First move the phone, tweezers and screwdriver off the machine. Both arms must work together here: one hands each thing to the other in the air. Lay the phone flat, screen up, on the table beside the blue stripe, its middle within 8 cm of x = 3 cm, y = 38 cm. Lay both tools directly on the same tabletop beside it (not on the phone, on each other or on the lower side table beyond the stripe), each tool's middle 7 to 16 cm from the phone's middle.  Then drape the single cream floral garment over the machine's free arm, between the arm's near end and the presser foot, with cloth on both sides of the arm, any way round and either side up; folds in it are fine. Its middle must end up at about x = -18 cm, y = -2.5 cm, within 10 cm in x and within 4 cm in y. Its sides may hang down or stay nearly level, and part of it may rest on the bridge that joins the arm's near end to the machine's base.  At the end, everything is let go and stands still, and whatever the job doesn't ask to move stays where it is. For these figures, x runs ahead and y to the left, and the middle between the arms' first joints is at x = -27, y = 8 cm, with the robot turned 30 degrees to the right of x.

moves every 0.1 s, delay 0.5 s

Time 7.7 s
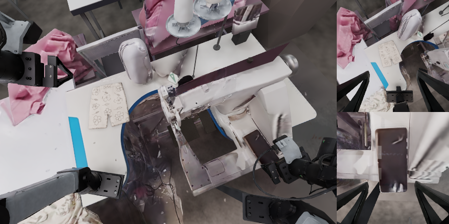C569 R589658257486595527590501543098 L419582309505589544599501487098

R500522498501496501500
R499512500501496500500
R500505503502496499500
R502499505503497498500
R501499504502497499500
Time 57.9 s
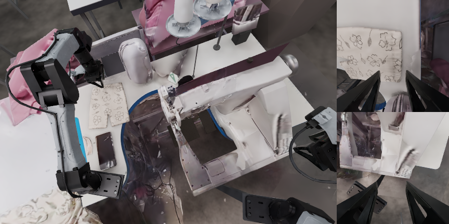C569 R590618267483595525585501553060 L406668353505598481485520597053

L505493498
L504494499
L503494500
L501494501
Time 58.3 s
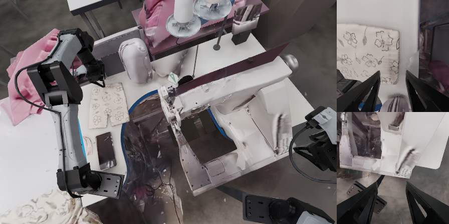C569 R590618267483595525585501553060 L406668354505598481482520596053

L499495502
L498495503
L499495504
L499495504
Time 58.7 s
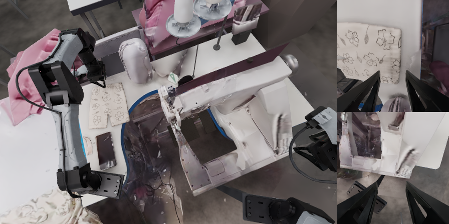C569 R590618267483595525585501553060 L407668353504598479483521596053

L499496503
hold
hold
hold
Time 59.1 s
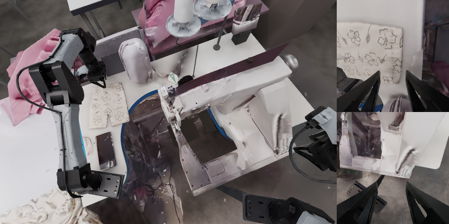C569 R590618267483595525585501553060 L407668353503598479483522596053

L499509505501500500500
L498519509503500500500
L498527509
L498536505
L500542498497500499500
L501544492495500499500
L501539492495500499500
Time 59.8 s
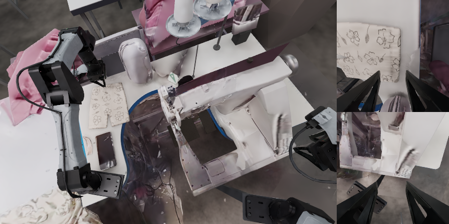C569 R590618267483595525585501553060 L407666355503598481483519597054

L500531493496500499500
L500525495497500499500
L500523494496500499500
L500523493496500499500
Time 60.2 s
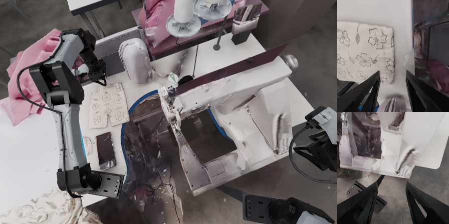C569 R590618267483595525585501553060 L407671356503599484483517597054

L500523493496500499500
L500520495497500499460
L500513497498500499460
L500510496498500499464
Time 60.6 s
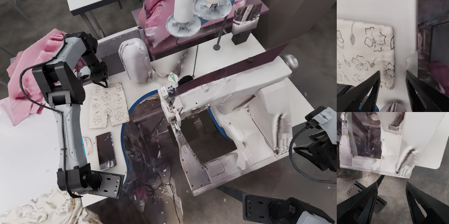C569 R590618267483595525585501553060 L407673356503599483483517597054

L500511499499500500484
L500512496498500499492
L500510496498500499492
L500509496498500499492
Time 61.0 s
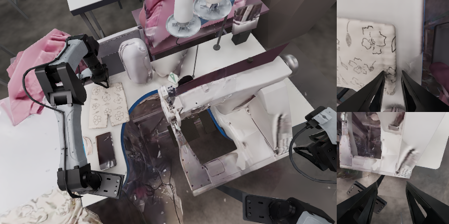C569 R590618267483595525585501553060 L407676355503598481483520596016

L500508496
L500508496
L500508496
L500508496
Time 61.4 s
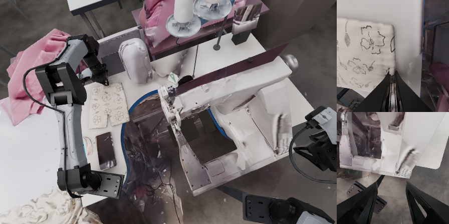C569 R590618267483595525585501553060 L407676356503598482483519597009

L500508496
L500508496
L500508496
L500508496
L500508496
L500508496
L500508496
L500508496
L500508496
L499497503503500501492
L498486511508500502492
L497462514514500503492
L496437518519500504492
L496409518524500505492
L496384522530501505492
L498369511532502506492
L501368498531503506492
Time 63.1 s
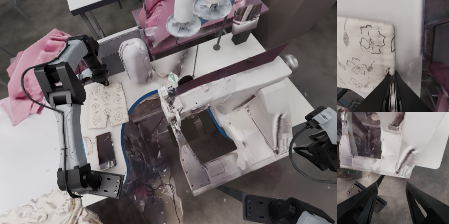C569 R590618267483595525585501553060 L407676356503599484482517597009

L505383472525504505492
L509398454520505504492
L514411441517507503492
L517415437516509503492
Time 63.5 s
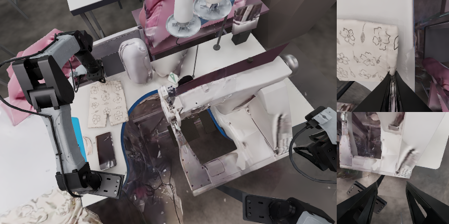C569 R590618267483595525585501553060 L407657356501600499482501598009

L526424435515513502492
L536434431513517501492
L548451427509521500492
L553464424506522500492
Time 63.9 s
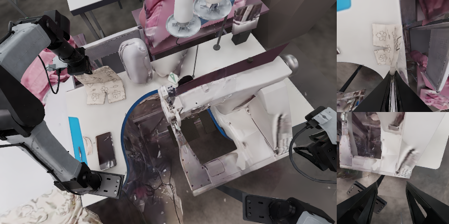C569 R590618267483595525585501553060 L409630341499599515485485598009

L555472425505524500492
L554475425504525500492
L551479427504527500492
L549483428504528500492
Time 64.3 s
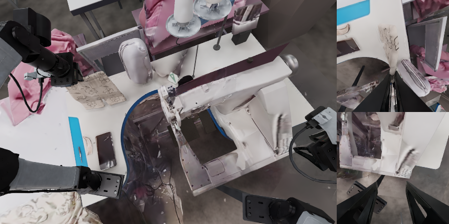C569 R590618267483595525585501553060 L418613320500597525498475597009

L547489428503530501492
L547493429502532501492
L548496430501534500492
L550498432501535499492
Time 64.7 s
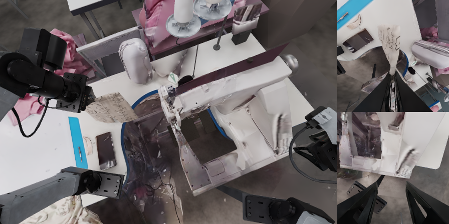C569 R590618267483595525585501553060 L437609298507597523527476593009

L557499435502533495492
L565500438502529491492
L567514448501520491492
L568526456501513490492
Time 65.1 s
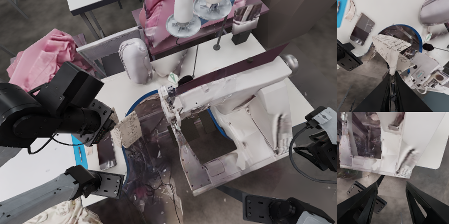C569 R590618267483595525585501553060 L457609275514598517564479574009

L561535472502507493492
L558537485502503494492
L559526501503500492492
L561517511503499490492
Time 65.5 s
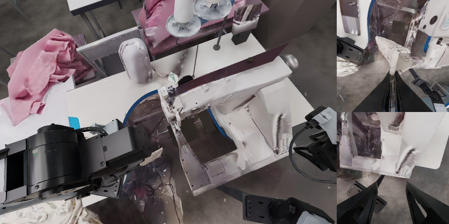C569 R590618267483595525585501553060 L476614252516598507589482542009

L564506519503499488492
L571497525503499486492
L571495526504500486492
L568498524504501487492
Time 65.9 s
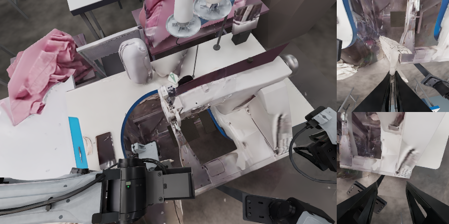C569 R590618267483595525585501553060 L492633244510599505593489535009

L563501522503501489492
L561503522503501489492
L559503522503501489492
L557502521503501489492
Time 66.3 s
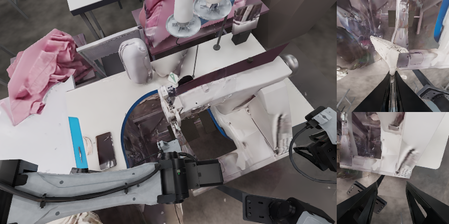C569 R590618267483595525585501553060 L509643250511599506592488538009

L556502520503501489492
L556503520503501488492
L548503516503501489492
L542502514503501489492
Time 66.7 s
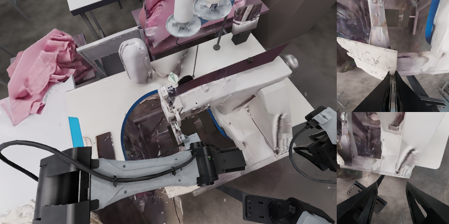C569 R590618267483595525585501553060 L524653256512599506591486538009

L533500510502501491492
L529498509502501492492
L524490507502501492492
L519486504502501493492
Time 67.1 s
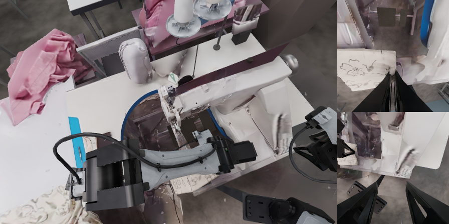C569 R590618267483595525585501553060 L536664261513599507591485538009

L516482502502501494492
L515481501502501494492
L514481501502501494492
L514481500502502494492
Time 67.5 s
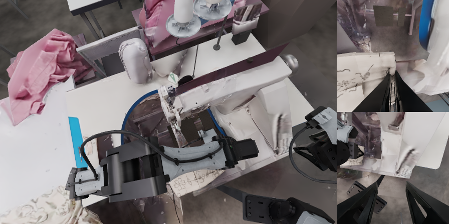C569 R590618267483595525585501553060 L540670264515599507591484538009

L513482501501501494492
L511483501501501495492
L508485501501501496492
L505487500501501497492
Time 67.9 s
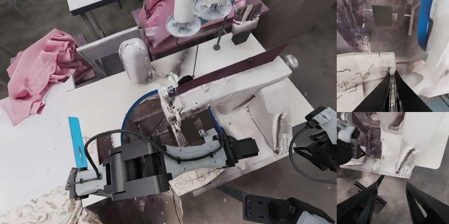C569 R590618267483595525585501553060 L541670264515599508591483538009

L504489500
L503489500
L502491500
L501495500
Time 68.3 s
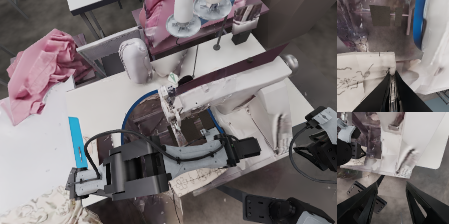C569 R590618267483595525585501553060 L543669265518598508591480538009

hold
L499501499
L499502499
L499502499
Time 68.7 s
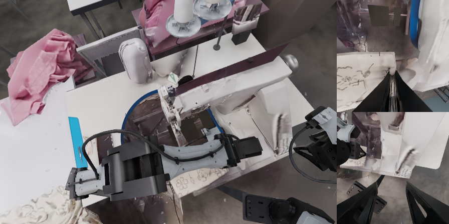C569 R590618267483595525585501553060 L544666265520598509590478537009

L499502499
L499502499
hold
hold
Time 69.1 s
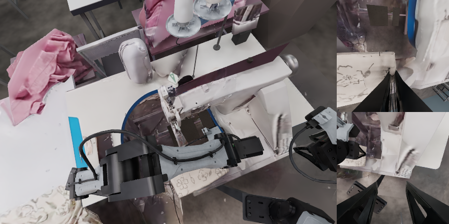C569 R590618267483595525585501553060 L544666265520597509590478537009

L499501500
L499501501
L499501500
L493503499499499503522
L487504498498499506522
L489494498498499506517
L492484498498498506500
L493466495498498504500
L492453491499498502500
L472446481498499504500
L457442473498500505500
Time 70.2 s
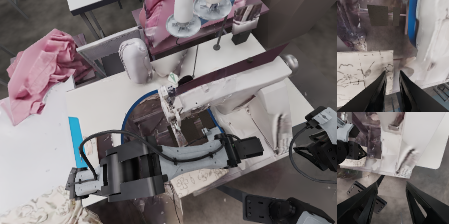C569 R590618267483595525585501553060 L543666264518598509591480537029

L442448468497501506515
L432459466497503509515
L426473466496504511508
L423481466496505512500
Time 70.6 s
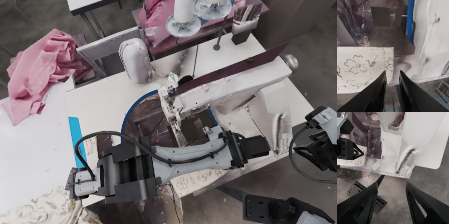C569 R590618267483595525585501553060 L542655263517598508591482537029

L427486467496506511500
L435486469496506509500
L452490476497504506500
L463495482497503505500
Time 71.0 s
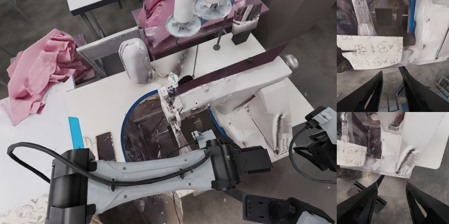C569 R590618267483595525585501553060 L526636252516599507593483533043

L476502489497501505500
L484506494497499505500
L489508497498499505500
L490508497498499505500
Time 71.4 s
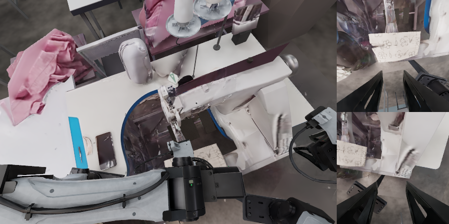C569 R590618267483595525585501553060 L507628243512599505596488525043

L490508497498499505500
L490508497498499505500
L491507497498499504500
L494504498498499503500
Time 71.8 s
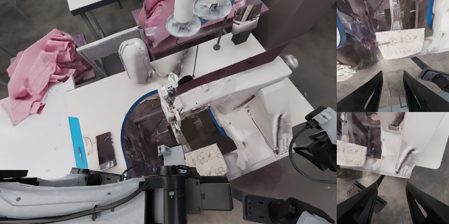C569 R590618267483595525585501553060 L504627241511599504596488524043

L497502499
hold
hold
hold
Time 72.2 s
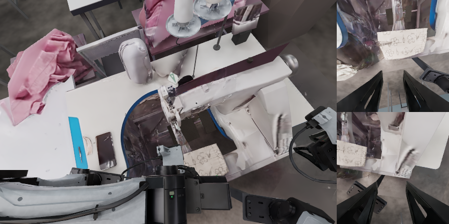C569 R590618267483595525585501553060 L502628240509600503597491524043

hold
hold
hold
hold
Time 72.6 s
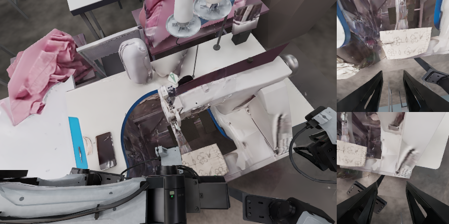C569 R590618267483595525585501553060 L501628240507600502597493525043

hold
hold
hold
hold
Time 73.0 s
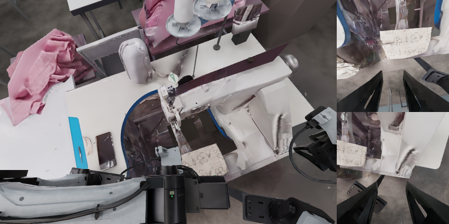C569 R590618267483595525585501553060 L501628240507600502597493525043

hold
hold
hold
hold
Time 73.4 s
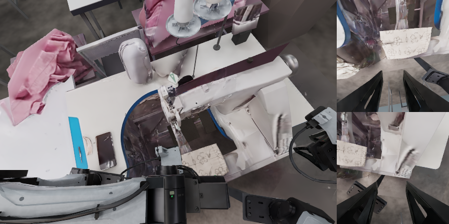C569 R590618267483595525585501553060 L501628240507600502597493525043

done
